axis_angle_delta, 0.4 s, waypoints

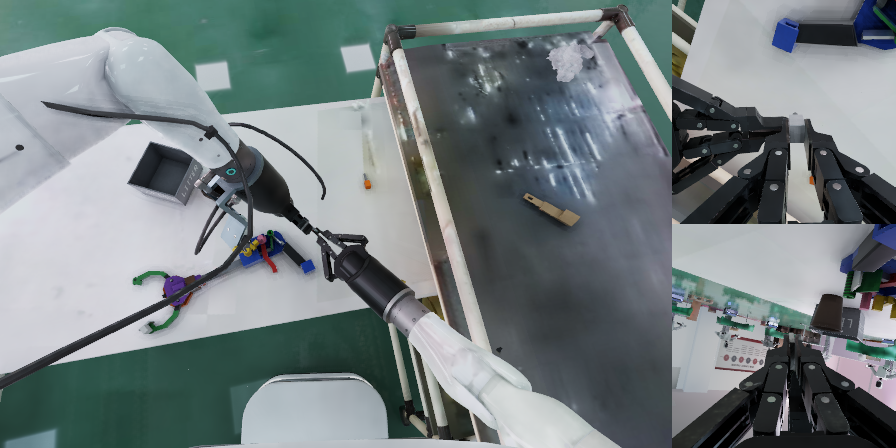R 347 -2 121, 68 57 -45, -71 67 -21, 4. L 353 27 144, -8 -36 -93, 68 66 -31, 12. Camera 138 0 809, 32 -6 -95, -2 -100 5

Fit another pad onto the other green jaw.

right position: 0.0 0.0 0.0; rotation: 1.00 0.02 -0.03 0.4; gripper: 1.7
left position: 0.0 0.0 0.0; gripper: 0.0
